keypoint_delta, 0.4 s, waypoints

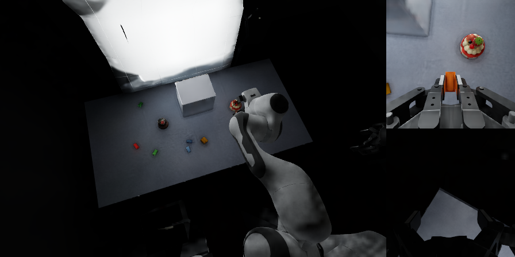R 695 748 194, -13 99 10, -65 0 -76, 85. L 236 860 367, -16 94 29, 92 3 39, 16. Camera 1009, 0 95 32, 100 0 0

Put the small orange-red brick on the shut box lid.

R500500500503500503497500497 L334439539512499497537501519
